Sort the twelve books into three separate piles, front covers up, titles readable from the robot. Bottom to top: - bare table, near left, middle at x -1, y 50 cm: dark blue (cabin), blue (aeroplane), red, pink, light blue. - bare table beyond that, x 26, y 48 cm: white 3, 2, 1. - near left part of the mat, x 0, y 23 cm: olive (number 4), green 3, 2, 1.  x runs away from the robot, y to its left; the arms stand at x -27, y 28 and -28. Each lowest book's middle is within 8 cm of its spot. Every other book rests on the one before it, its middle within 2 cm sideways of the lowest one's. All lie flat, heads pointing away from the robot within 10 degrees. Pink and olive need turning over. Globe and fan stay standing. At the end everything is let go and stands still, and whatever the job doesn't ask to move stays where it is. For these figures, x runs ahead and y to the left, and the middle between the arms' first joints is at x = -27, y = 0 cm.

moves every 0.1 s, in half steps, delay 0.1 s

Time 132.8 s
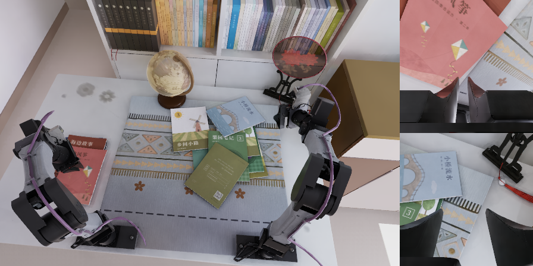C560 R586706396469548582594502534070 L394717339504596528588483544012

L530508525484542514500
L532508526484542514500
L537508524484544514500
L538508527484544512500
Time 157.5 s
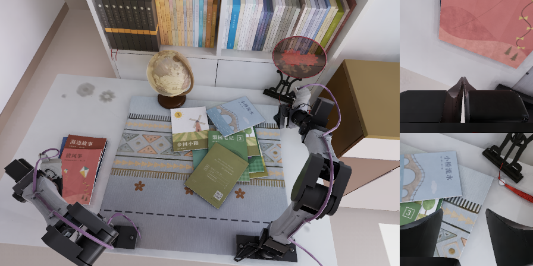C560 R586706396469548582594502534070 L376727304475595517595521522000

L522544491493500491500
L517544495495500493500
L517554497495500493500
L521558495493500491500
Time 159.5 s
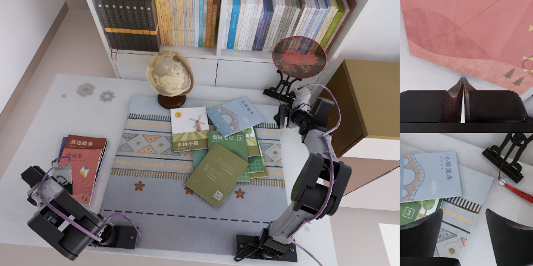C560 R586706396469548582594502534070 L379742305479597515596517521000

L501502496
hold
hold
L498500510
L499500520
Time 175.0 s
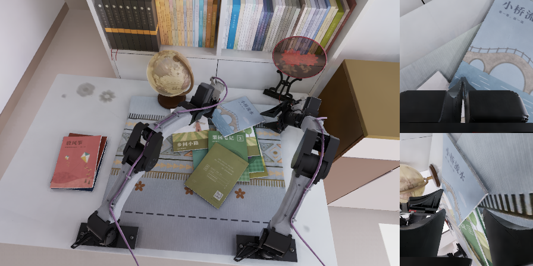C560 R575731407439552560538586465061 L518736418545563563582499443000

R480538489491498505500 L497556483493502505500
R479538491491498505500 L497562481493502505500
R481538491491498503500 L495568479491502507500
R481534493493498503500 L494572475489502508500
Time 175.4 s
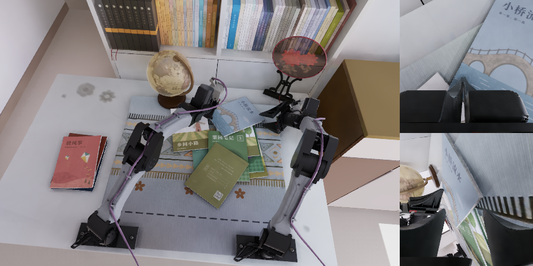C560 R574733406438552559537585464061 L518736419546561564582499443000

R485528493 L494572475489502508500
R485528491 L492570474487502508500
R487528492494500501500 L492570472486502510500
R487528492494500501500 L492570472486502510500
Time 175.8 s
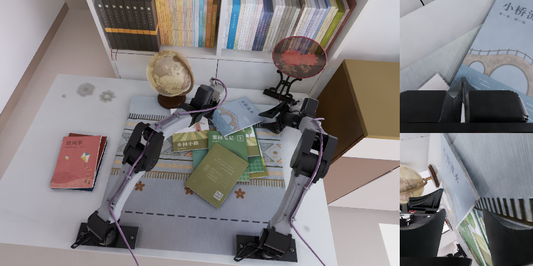C560 R573733407438552559537586464061 L518736419546560565582499443000

R486528490494498501500 L492570474486502510500
R486528490494498501500 L492570474486502510500
R487526490494498501500 L492568474486502510500
R493520493 L494564475487502508500
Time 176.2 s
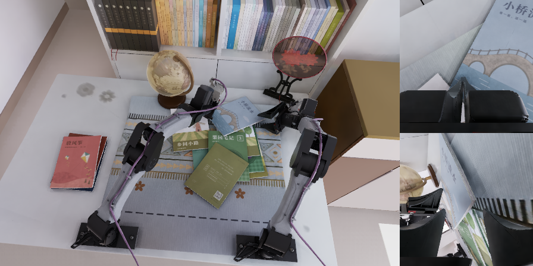C560 R572735406437552558537585463061 L518737419546561565582499443000

R499512496 L494564475487502508500
R499512496 L494564475487502508500
R499512496 L494564475487502508500
R499510496 L494564475487502508500
R499510496 L492564476487502508500
R501510496 L494564475487502508500
R499510496 L492564474487502508500
R501508496 L492562476487502508500
R491508505 L494564473487502508500
R484508512 L494562473487502508500
R474506522 L495564471487502508500
R465504531 L495564471487502508500
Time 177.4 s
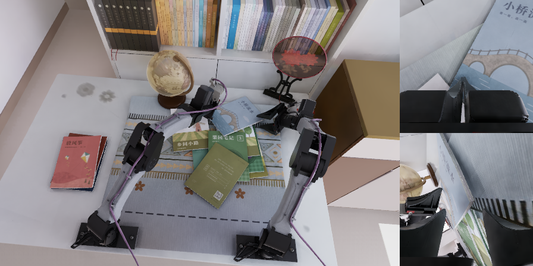C560 R570735407436551558536586463060 L518737420546560565582499443000

R470494532501502504500 L495564469486502510500
R481484529505504507500 L495562469486502510500
R494476521506506513490 L495562469487502508500
R502468514507508519490 L495562469487502508500
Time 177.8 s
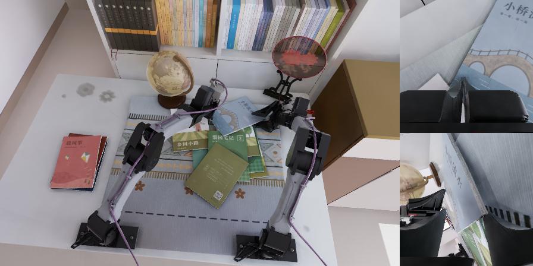C560 R566735410435549559535587466056 L518737420545560566582500443000

R501462508508506526478 L495562469485502508500
R499452508511504530483 L495562469485504508500
R497452506509502530473 L495562471485504508500
R497452504509500532482 L495562469485504508500
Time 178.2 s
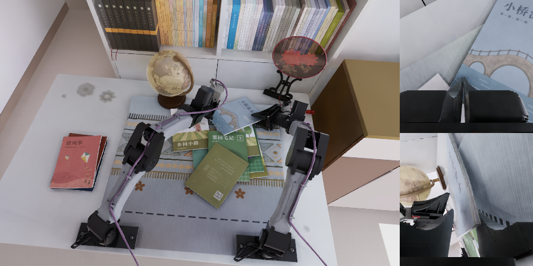C560 R565736412434540564526591469026 L518737420545560566583500444000

R500456502508500528474 L495554471485504508500
R500460500504498525484 L494546473485504508500
R502460498503496519492 L494528475485504508500
R504460499506494511493 L493506479487504506500
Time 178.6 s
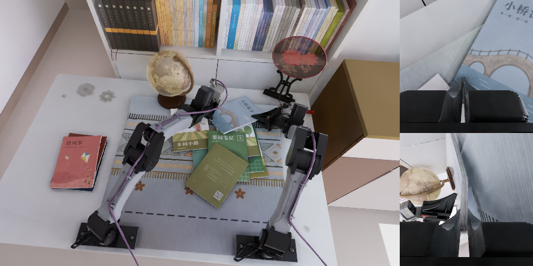C560 R564736412432534566514593467007 L518737419544561566583500444000

R504444501509494508493 L493478481487504506520
R504432503509494506494 L494448485489504504520
R504428503511494506494 L499436492494504499515
R506414503512494504494 L508414501501504494514
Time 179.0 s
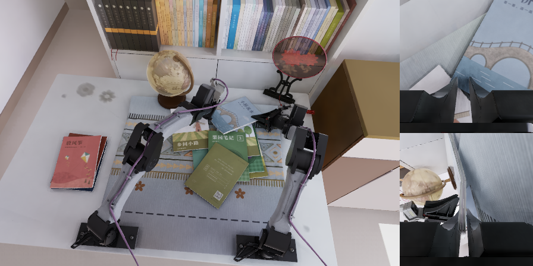C560 R564736412432534565513593465007 L515737416540569560583501444019

R508400503513494504494 L511390506506504491513
R509384506516494503494 L516368515510504489520
R511370508520494501494 L521348522514504486513
R515358507526494504494 L522364526519502483507
